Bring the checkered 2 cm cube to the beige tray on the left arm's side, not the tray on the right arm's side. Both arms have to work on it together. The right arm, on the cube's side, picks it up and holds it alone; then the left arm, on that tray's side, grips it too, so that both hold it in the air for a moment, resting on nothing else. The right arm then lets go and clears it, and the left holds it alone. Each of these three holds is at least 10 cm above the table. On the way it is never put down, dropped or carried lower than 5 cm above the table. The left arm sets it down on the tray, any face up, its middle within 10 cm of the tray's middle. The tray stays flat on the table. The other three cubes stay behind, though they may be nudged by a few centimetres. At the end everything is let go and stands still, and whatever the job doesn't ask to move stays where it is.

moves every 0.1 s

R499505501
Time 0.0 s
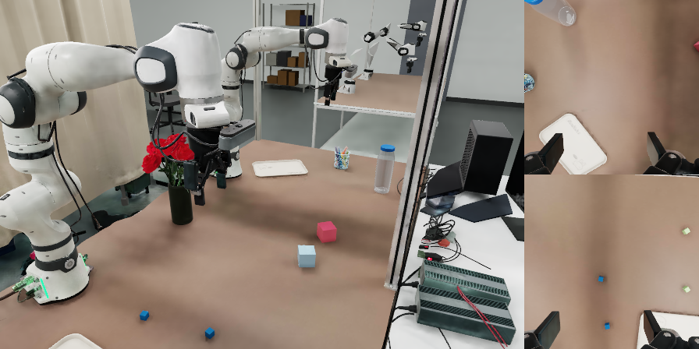C525 R468599421503600495458497409089e358553471 L577600650499600506455505411089e478552704

R499510502
R498522504500501500500
R497532505
R495540508500503499494
R492544510500503499494
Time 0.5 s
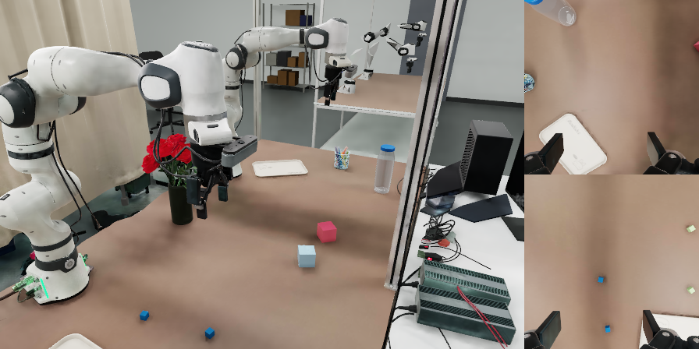C525 R468609421502600496457497410085e358553471 L577600650499600506455505411089e478552704

R490545512500504499493
R489545513500504499500
R489544514500505499500
R489544513500505499500
R489544513501505499500
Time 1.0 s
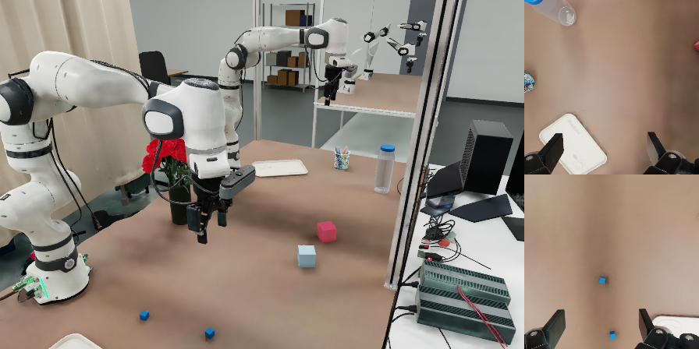C525 R466627424501600497453497412080e355552472 L577600650499600506455505411089e478552704

R489544512501505499500
R490544512501505499493
R491544512501505499493
R492543513501505499493
R493543512501506498500
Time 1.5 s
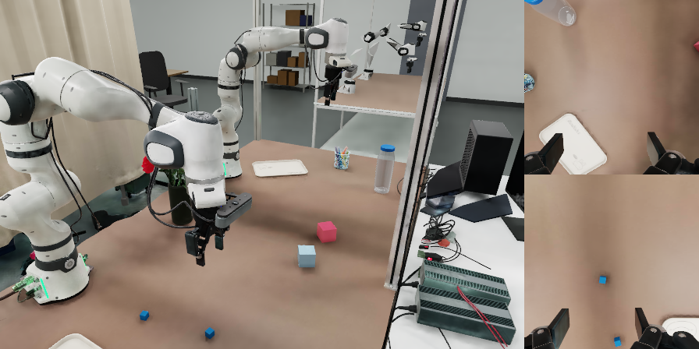C525 R464645427499600497449497414072e355552473 L577600650499600506455505411089e478552704

R494544512501506498500
R495545511501506499500
R496546510501505499500
R498547509501505499500
R499548509501505499494
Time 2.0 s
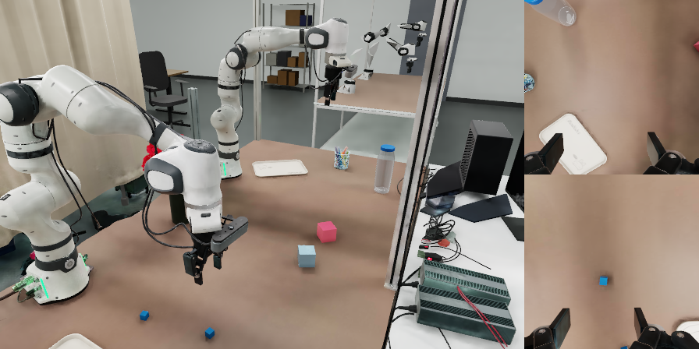C525 R461662429499600498445498417071e357553472 L577600650499600506455505411089e478552704

R499548508502505499494
R500548508502505499493
R500547507502505499500
R501547507501505499500
R501547506501504499500
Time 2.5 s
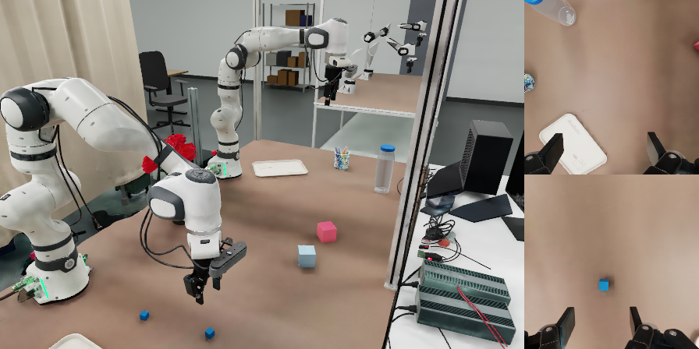C525 R460680431498600499441498419063e363555470 L577600650499600506455505411089e478552704

R501548506501504499500
R502545506501503499500
R502534505
R503528504501502499494
R504523503500502498494
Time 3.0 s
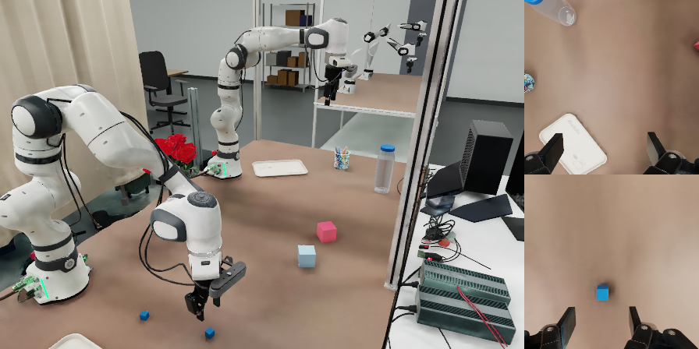C525 R459695432498600500440498420059e370559467 L577600650499600506455505411089e478552704

R504520503500502498495
R503518503
R503516503
R503513503
R503511503
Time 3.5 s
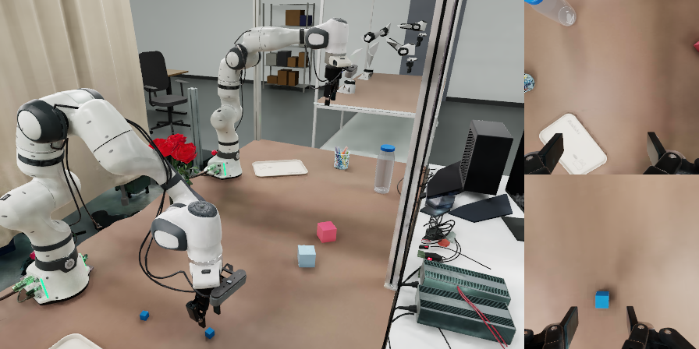C525 R459701432499600499440499420056e373561466 L577600650499600506455505411089e478552704

R503510503
R503510503
R502509503
R502507503
R502504503
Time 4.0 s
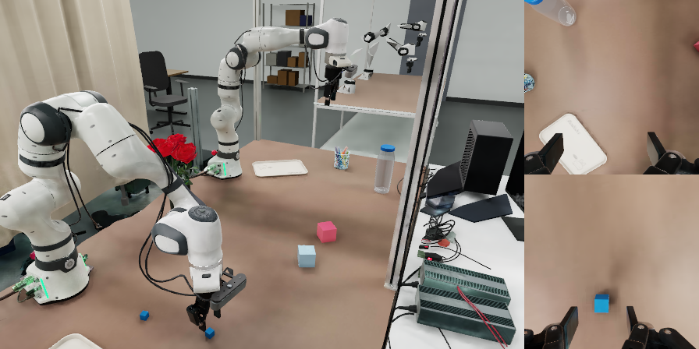C525 R459704432499600499440499420056e375563466 L577600650499600506455505411089e478552704

R503502503
R503500503
R503500503
R502500503
R501500502
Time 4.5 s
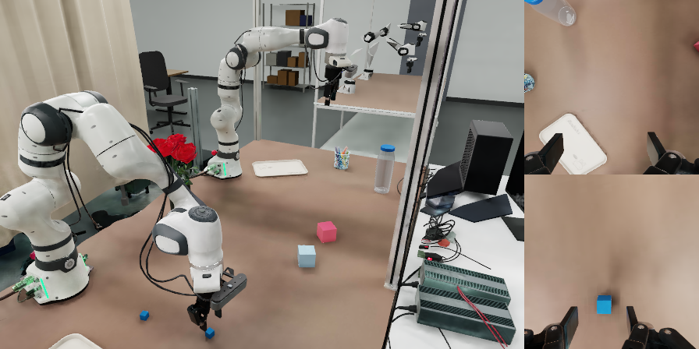C525 R460704432499600500439499421056e375563466 L577600650499600506455505411089e478552704

hold
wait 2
R498502500
R497504501
R495512502
R495517503501501501500
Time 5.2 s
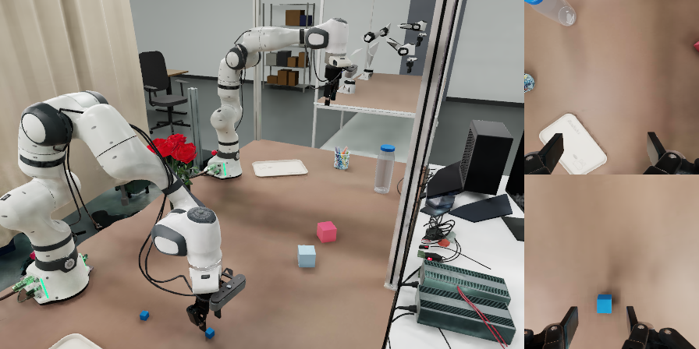C525 R459706433500600500438500421056e376563466 L577600650499600506455505411089e478552704

R496516502
R498516501
R500514500
R501513499
R501512499
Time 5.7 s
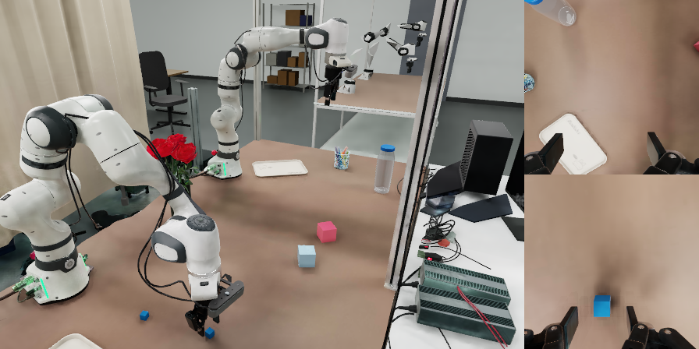C525 R458711434499600500438500422056e378565465 L577600650499600506455505411089e478552704

R502511499
R502511499
R502510499
R502508499
R503505499
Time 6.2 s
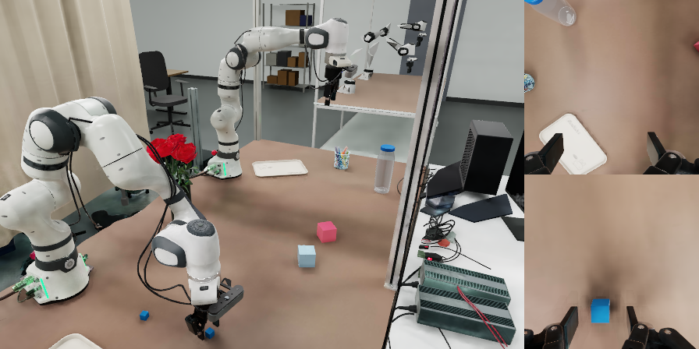C525 R457715434499600500438500422056e380567464 L577600650499600506455505411089e478552704

R503502499
R503501499
R503500499
R503500499
R503500498
R503500498
R503500498
R502501499
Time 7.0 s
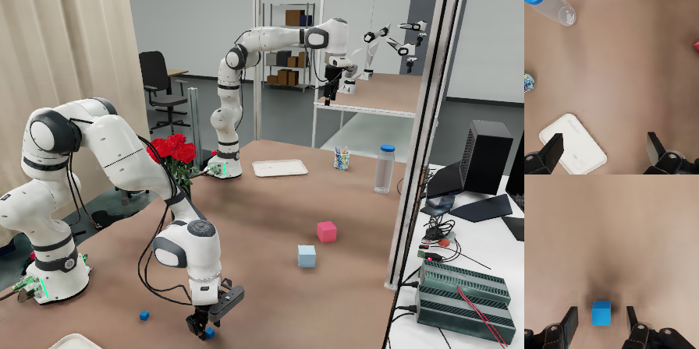C525 R458715434499600500438500422056e380567464 L577600650499600506455505411089e478552704

hold
hold
hold
hold
hold
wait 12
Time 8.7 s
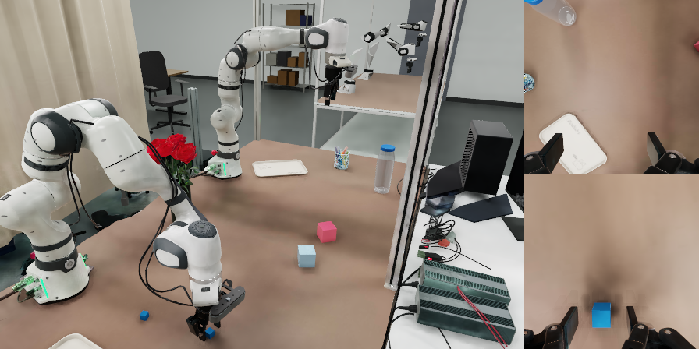C525 R458715434499600501438500422056e381567464 L577600650499600506455505411089e478552704

R499499500500500500460
R499499500500500500460
R499499500500500500460
R499499500500500500460
R499499500500500500468
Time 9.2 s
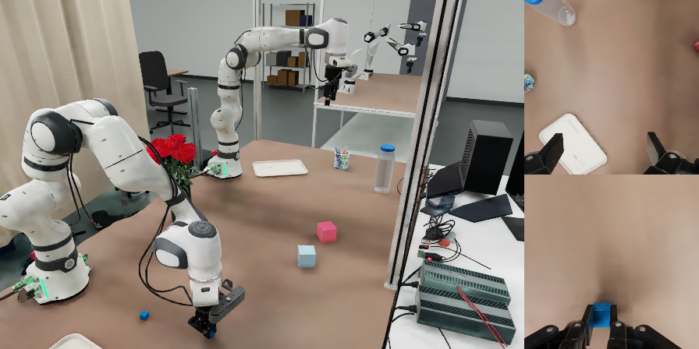C525 R458715434499600501438500422020e380567464 L577600650499600506455505411089e478552704

R500499500500500500479
R500499500500500500482
R500499500500500499482
R500499500500500499482
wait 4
R499493501
R499486500
R499472501 L498502497499501500500
R497460502 L496505494
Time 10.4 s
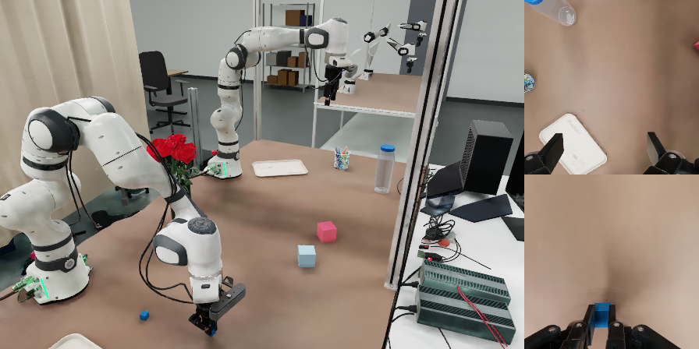C525 R460711433500600500437500422019e378565464 L577600650499600506455505411089e477552704

R496459503 L495506493498501499500
R496455506502500500490 L491510487496503499500
R497454509504500498490 L487514482494504498500
R497455511505499497490 L482515480492505498500
R499454514508498496490 L478517480491506497500
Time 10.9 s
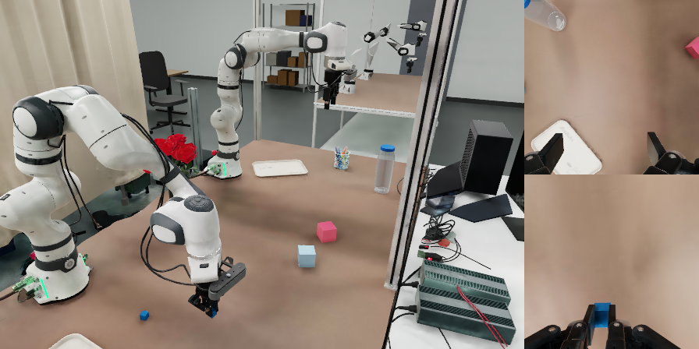C525 R461695435503600504437505422019e369559468 L575604644500600501452501412089e476552704

R500455517509498495490 L476517480490507497500
R502458518510498494490 L475517482490507497500
R505460521511498493490 L473519480488509496495
R507462525512498493490 L471522477486510495495
R504474519509498495490 L475518483488508496500
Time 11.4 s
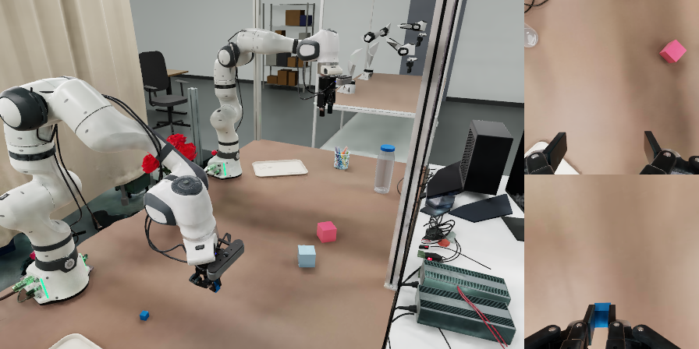C525 R464679443511598518439521423019e361554470 L569610634503599488444492418083e468550707

R506477521509498494490 L473519483487509496500
R509478524510498493490 L472520480485511495500
R512479530512498492490 L470523475482513494500
R514479533513497492490 L468526473480513493500
R515481535514497491490 L467527473479514493494
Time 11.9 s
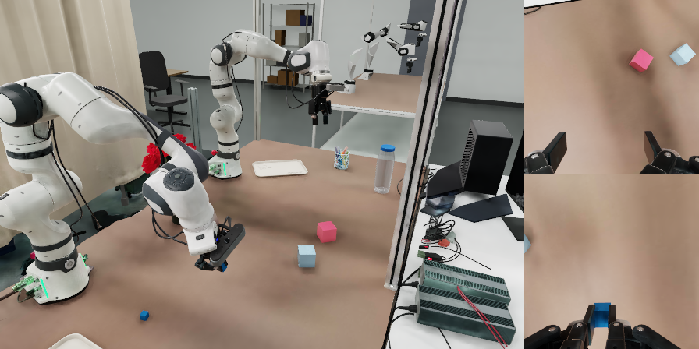C525 R468670454520592533444538427019e357552472 L562618622505595468432480430083e459548710

R516484536515497490490 L467527475479514493494
R518487536515498490490 L468526476478514492494
R518490536515498490490 L469524476478514492500
R518494536516498490490 L470523477478515492500
R519497537516498490490 L471522477478515492500
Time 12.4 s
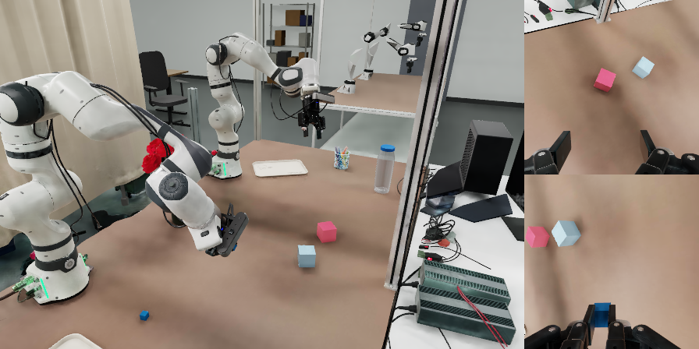C525 R475663470531580552453560436019e357552473 L552628610503582443418469452076e454548712

R519501536516498490490 L472521476478515492500
R520503536516498490490 L473521475478514492500
R521505536516498490490 L474521474478514492495
R521505536516498490490 L476522472478514492495
R522505535516498490490 L478523471479514492494
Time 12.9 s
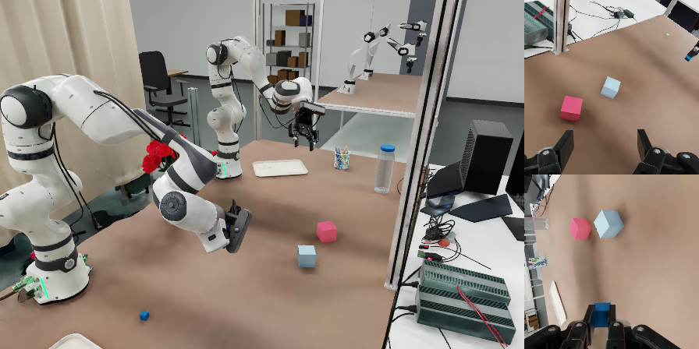C525 R481661486540562568464578449019e361554473 L542636599496562422408466478071e457548712

R523505535516498491490 L479523469479514492500
R524505534516498491490 L477522467479515493500
R526504534516498490490 L476521465478516494500
R527504534515498490490 L477520464478516494500
R528505535515498490490 L478519463478515494500
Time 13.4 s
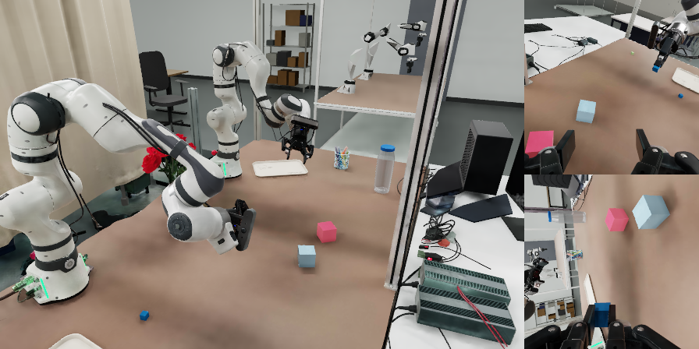C525 R487659502545541579476591466019e367557471 L532645587484541410404472504068e466550705

R528505535515498491490 L480517460478515494495
R528506535515498492490 L481515458478514494495
R528506535514498492490 L482515456479513495495
R528507535513498492490 L482515455480513495500
R529508536512498493490 L481515454481512495500
